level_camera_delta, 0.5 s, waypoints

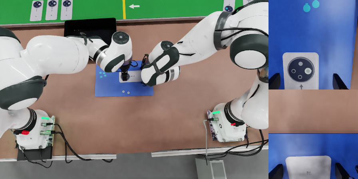R 50 1027 419, -28 96 -1, 5 0 -100, 90. L -54 992 428, 0 100 0, -5 0 100, 90. Camera 1029, 0 95 31, 100 0 0

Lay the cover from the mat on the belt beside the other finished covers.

R521442510500497499500 L500500500500500500500
